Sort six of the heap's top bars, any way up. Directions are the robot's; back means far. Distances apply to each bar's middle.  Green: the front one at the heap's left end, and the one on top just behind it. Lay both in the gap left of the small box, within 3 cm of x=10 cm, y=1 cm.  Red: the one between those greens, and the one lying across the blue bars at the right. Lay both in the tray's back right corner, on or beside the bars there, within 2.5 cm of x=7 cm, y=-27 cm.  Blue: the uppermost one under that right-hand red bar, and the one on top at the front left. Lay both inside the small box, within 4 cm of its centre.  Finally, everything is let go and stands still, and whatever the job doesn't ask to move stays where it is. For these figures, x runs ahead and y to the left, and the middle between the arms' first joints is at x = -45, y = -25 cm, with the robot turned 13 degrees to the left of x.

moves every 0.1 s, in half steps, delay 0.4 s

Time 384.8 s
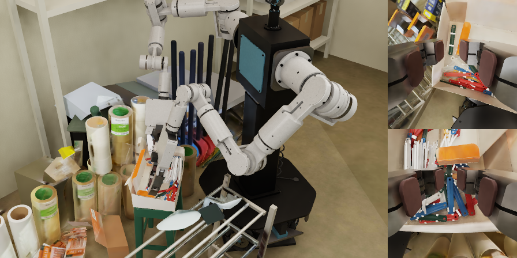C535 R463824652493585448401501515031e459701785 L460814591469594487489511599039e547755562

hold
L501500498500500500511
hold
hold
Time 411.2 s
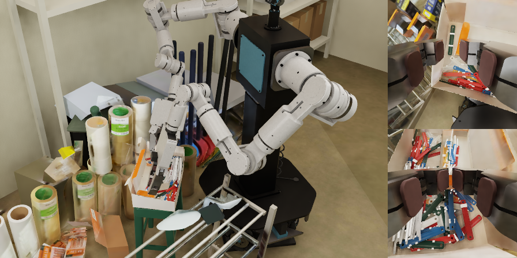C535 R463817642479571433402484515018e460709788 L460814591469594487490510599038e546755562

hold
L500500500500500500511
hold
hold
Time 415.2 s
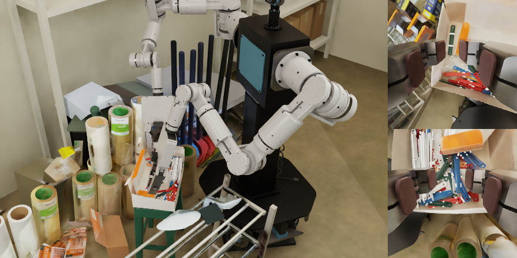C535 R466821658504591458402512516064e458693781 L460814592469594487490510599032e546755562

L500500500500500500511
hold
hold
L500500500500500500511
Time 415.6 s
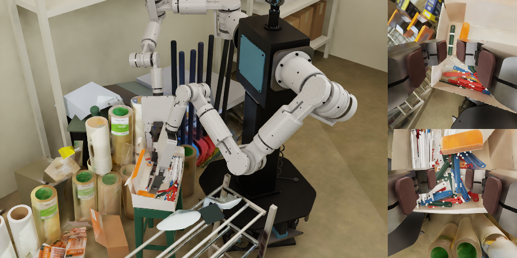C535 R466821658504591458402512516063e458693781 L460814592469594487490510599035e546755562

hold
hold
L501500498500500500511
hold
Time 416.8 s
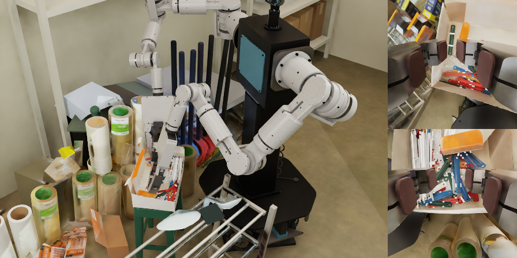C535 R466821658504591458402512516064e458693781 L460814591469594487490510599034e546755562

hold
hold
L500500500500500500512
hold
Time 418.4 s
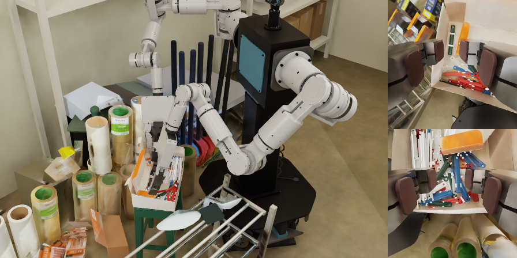C535 R466821658504591458402512516064e458693781 L460814592469594487490510599039e546755562

hold
L500500500500500500511
hold
hold
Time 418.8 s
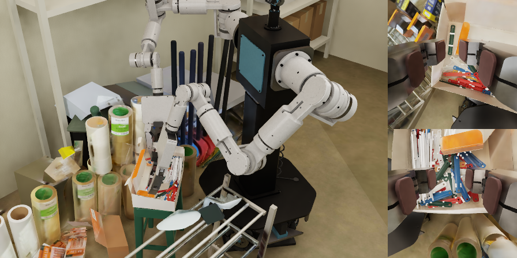C535 R466821658504591458402512516064e458693781 L460814592469594487490510599032e546755562

L499500502500500500511
hold
hold
L500500500500500500511
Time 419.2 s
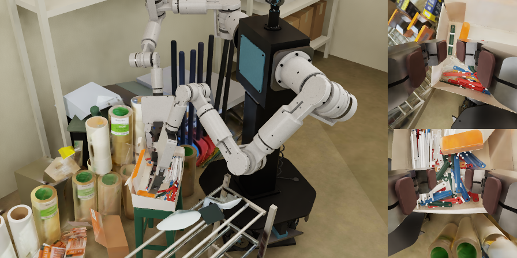C535 R466821658504591458402512516062e458693781 L460814591469594487490510599035e546755562

hold
hold
L500500500500500500511
hold
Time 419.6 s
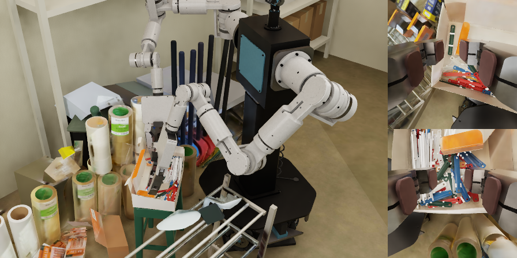C535 R466821658504591458402512516063e458693781 L460814592469594487490510599038e546755562

hold
L500500500500500500511
hold
hold
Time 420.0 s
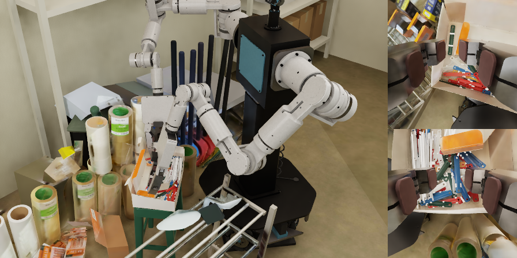C535 R466821658504591458402512516064e458693781 L460814592469594487490510599032e546755562

L500500500500500500511
hold
hold
R503502499 L500500500500500500512
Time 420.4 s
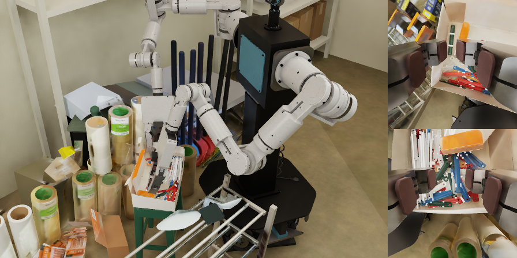C535 R466821658504591458402512516064e458693781 L460814592469594487490510599034e546755562

R503504499
R500504500
R501504498 L500500500500500500511
R503506499
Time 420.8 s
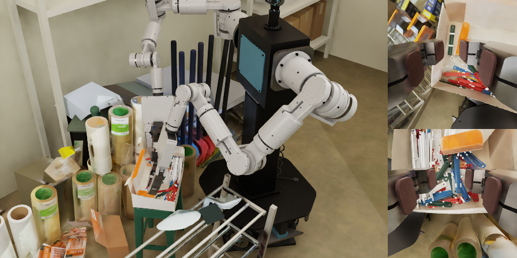C535 R466821658504591458402512516063e458693781 L460814592469594487490510599038e546755562

R502506501
R502504501 L500500500500500500511
R502504501
R500506500
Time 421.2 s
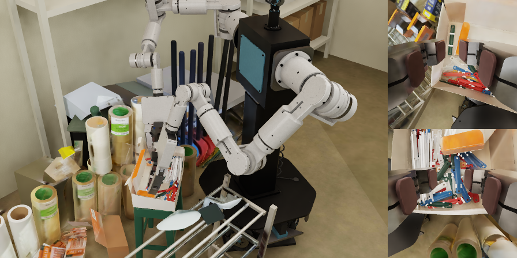C535 R466822657504591458402512515062e458693781 L460814592469594487490510599033e546755562

R500506500 L500500500500500500511
R500504500
R500504500
R500504500 L500500500500500500511
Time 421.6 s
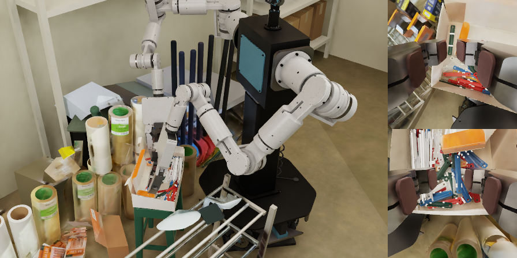C535 R466823657504591458402512515063e458694781 L460814592469594487490510599035e546755562

R500504500
R500504500
R500504500 L501500498500500500511
R500504500 L501500498
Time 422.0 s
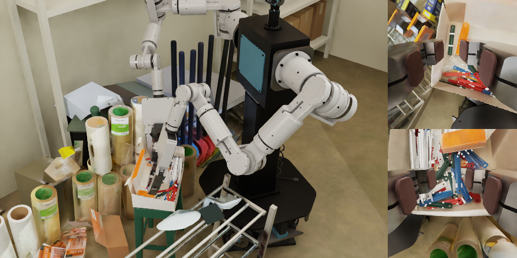C535 R466824657504591458402512515064e458694780 L460814592469594487490510599038e546755562

R502504501
R500500500 L500500500500500500511
R500500500
R501496503
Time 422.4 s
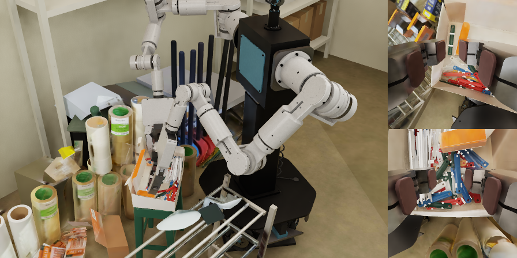C535 R466824657504591458402512516063e458695780 L460814592469594487490510599032e546755562

R501496503 L500500500500500500511
L499500502
L500500500
R497500501 L500500500500500500511
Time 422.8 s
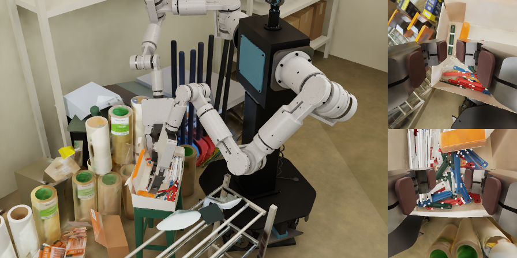C535 R466824657504590458402512516063e458695780 L460814591469594487490510599034e546755562

R496500501
R494500500
R494500500499500502500 L500500500500500500512
R496500499
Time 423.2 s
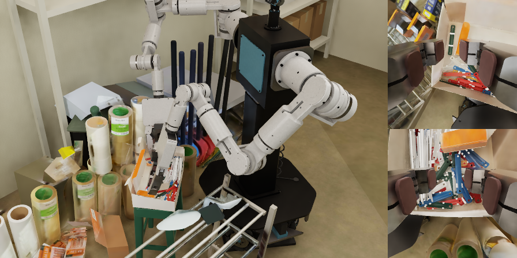C535 R466824657504590458402512515063e458694780 L460814591469594487490510599038e546755562

hold
R496500499501502503500 L500500500500500500511
R496500501
R496500501501500504500
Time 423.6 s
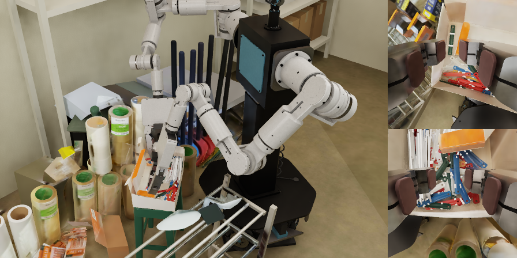C535 R465824657504590458402511515063e458694780 L460814592469594487490510599033e546755562

R496500501 L500500500500500500511
R496500501
R496500501499500502500
R496500501 L500500500500500500511
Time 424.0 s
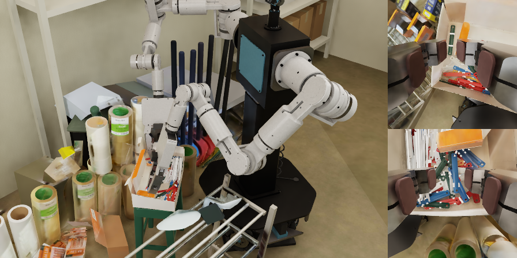C535 R464824658502591458402510516063e458694780 L460814592469594487490510599035e546755562

R496500499501498503500
R496502499501500504500
R496500499 L500500500500500500511
R495500502501500503500
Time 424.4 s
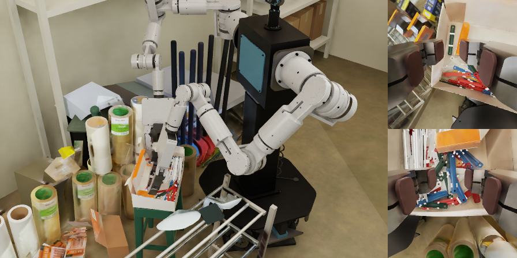C535 R464824658500591458402508516063e458693780 L460814592469594487490510599039e546755562

hold
L500500500500500500511
hold
hold
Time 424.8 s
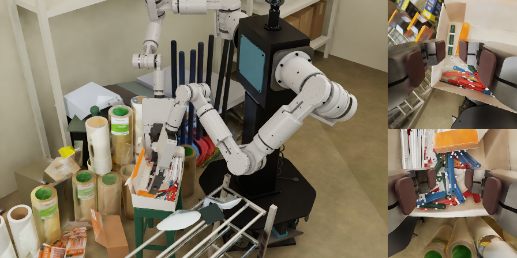C535 R463824657498591458401506516063e457692779 L460814592469594487490510599032e546755562

L500500500500500500511
hold
hold
L500500500500500500512
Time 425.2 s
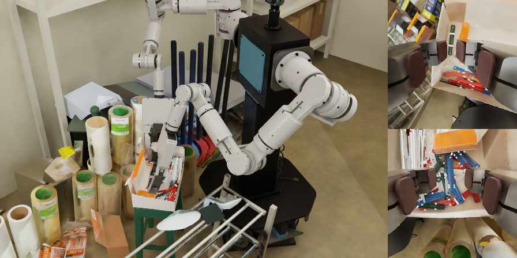C535 R462824657498591458401505516063e457692779 L460814591469594487490510599034e546755562

hold
hold
L500500500500500500510
hold
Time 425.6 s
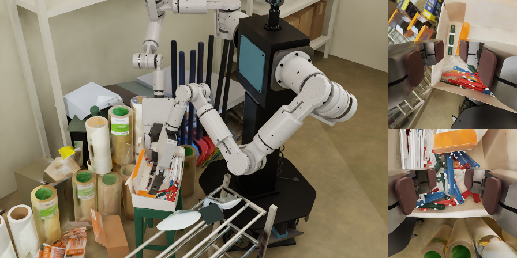C535 R462824657498591458401505516063e457692779 L460814591469594487490510599038e546755562

hold
L500500500500500500512
hold
hold
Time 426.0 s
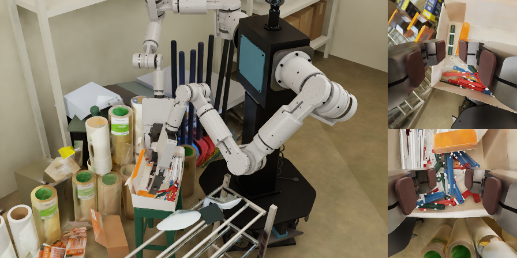C535 R462824657498591458401505516063e457692779 L460814591469594487490510599032e546755562

L500500500500500500510
hold
hold
L500500500500500500512
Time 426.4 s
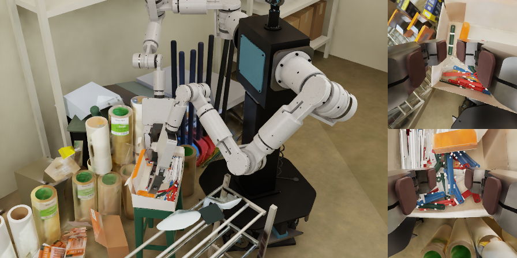C535 R462824657498591458401505516063e457692779 L460814591469594487490510599035e546755562

hold
hold
L500500500500500500510
hold
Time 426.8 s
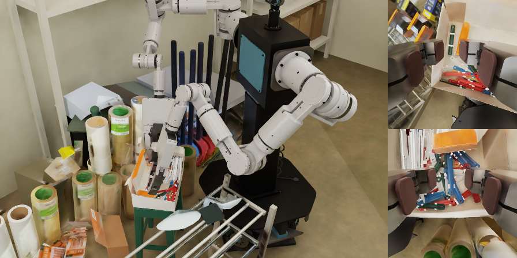C535 R462824657498591458401505516063e457692779 L460814591469594487490510599038e546755562

hold
L500500500500500500512
hold
hold
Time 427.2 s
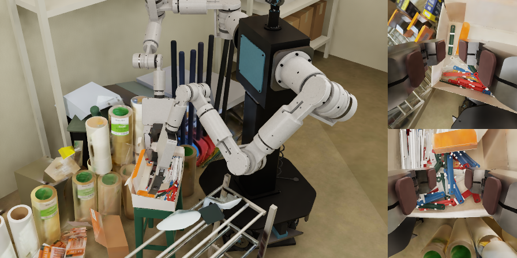C535 R462824657498591458401505516063e457692779 L460814591469594487490510599032e546755562

L501500498500500500511
hold
hold
L500500500500500500511
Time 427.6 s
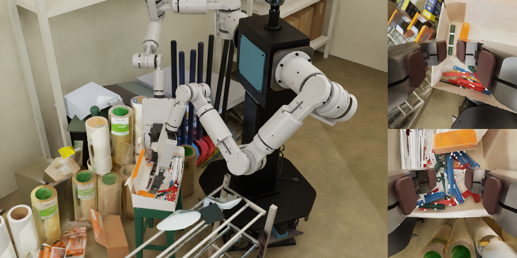C535 R462824657498591458401505516063e457692779 L460814592469594487490510599035e546755562

hold
hold
L500500500500500500511
hold
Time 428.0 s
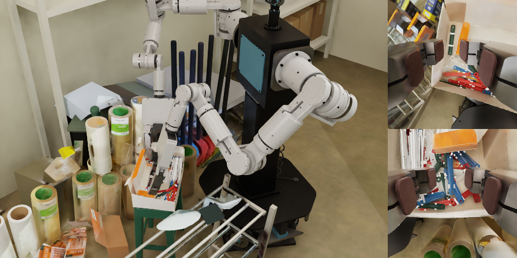C535 R462824657498591458401505516063e457692779 L460814591469594487490510599039e546755562

hold
L500500500500500500511
hold
hold
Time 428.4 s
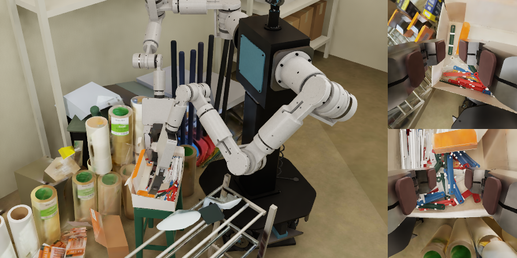C535 R462824657498591458401505516063e457692779 L460814591469594487490510599032e546755562

L500500500500500500511
hold
hold
L498500499500500500511
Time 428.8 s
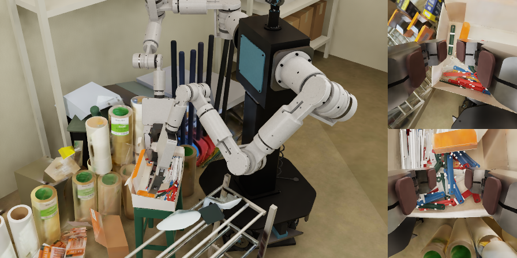C535 R462824657498591458401505516063e457692779 L460814591469594487490510599034e546755562

hold
hold
L500500500500500500511
hold
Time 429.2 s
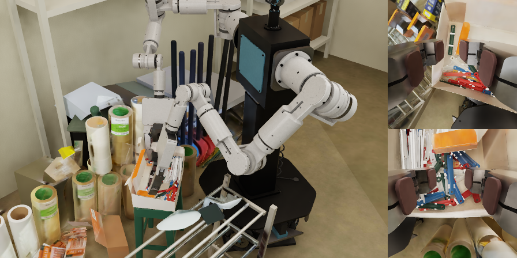C535 R462824657498591458401505516063e457692779 L460814591469594487490511599038e546755562

hold
L500500500500500500512
hold
hold
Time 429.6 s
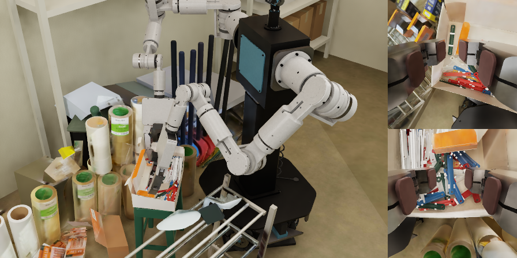C535 R462824657498591458401505516063e457692779 L460814591469594487490510599031e546755562

L500500500500500500511
hold
hold
L500500500500500500511
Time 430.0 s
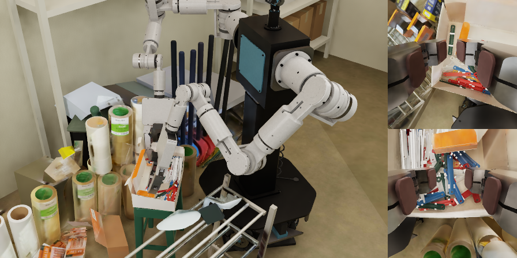C535 R462824657498591458401505516063e457692779 L460814592469594487490510599035e546755562

hold
hold
L500500500500500500511
hold
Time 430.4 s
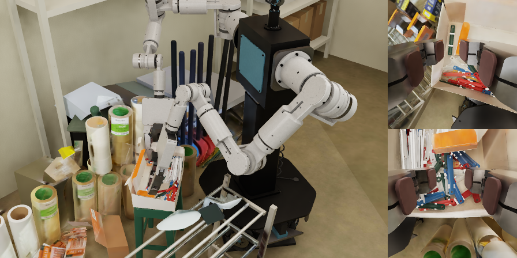C535 R462824657498591458401505516063e457692779 L460814592469594487490510599039e546755562

hold
L500500500500500500511
hold
hold
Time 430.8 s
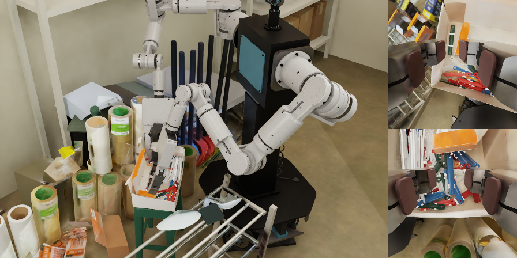C535 R462824657498591458401505516063e457692779 L460814592469594487490510599032e546755562

L500500500500500500511
hold
hold
L500500500500500500511
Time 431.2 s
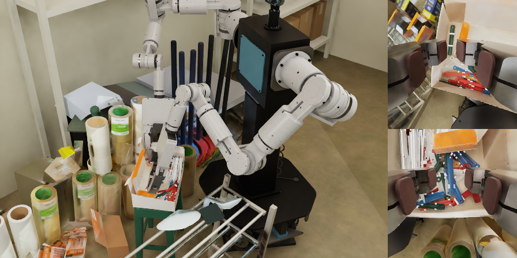C535 R462824657498591458401505516063e457692779 L460814592469594487490510599034e546755562

hold
hold
L500500500500500500512
hold
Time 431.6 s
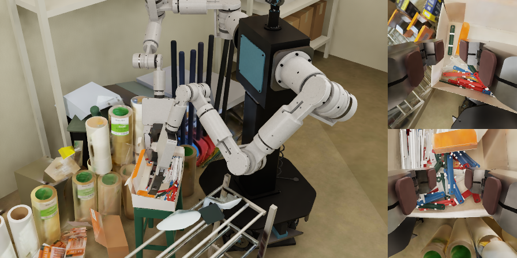C535 R462824657498591458401505516063e457692779 L460814592469594487490510599038e546755562

hold
R500490494496498499472 L500500500500500500510
R503478486492496499472
R497484478484494496500
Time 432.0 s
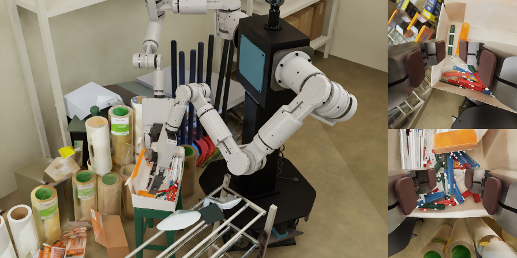C535 R462824657498591458401505516063e457692779 L460814592469594487490510599033e546755562

R492496469479492494500 L500500500500500500512
R491512484487498495500
R498520495
R501512498 L500500500500500500511
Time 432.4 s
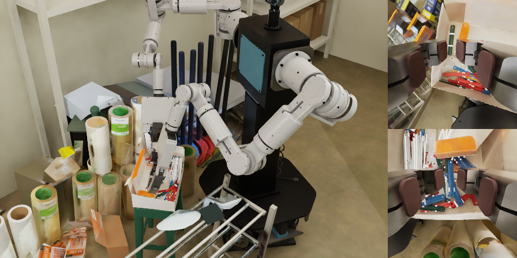C535 R463821655500589454401506513035e458693781 L460814592469594487490510599034e546755562

R500504500
hold
R500500500498500499505 L500500500500500500511
hold
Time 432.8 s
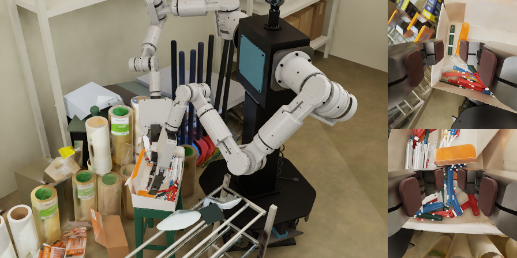C535 R462823652503585448401510510034e459699786 L460814592469594487490510599039e546755562

hold
L500500500500500500511
hold
hold
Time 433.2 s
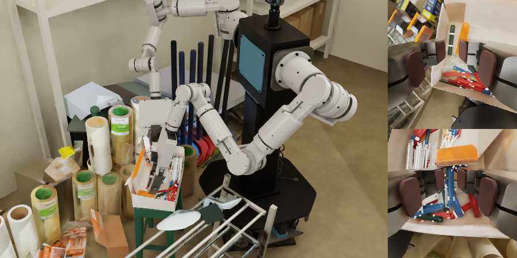C535 R462824652503585447401510510032e459700786 L460814592469594487490510599032e546755562

L500500500500500500511
R500500500500500500507
hold
L500500500500500500511
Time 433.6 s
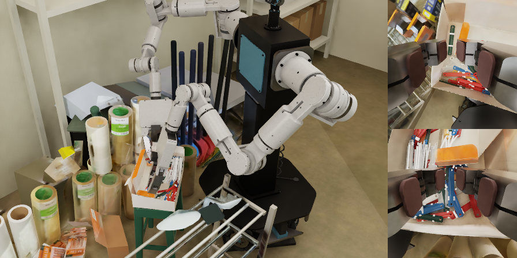C535 R462824652503585447401510510030e459700787 L460814592469594487490510599034e546755562

hold
hold
L500500500499500502511
hold
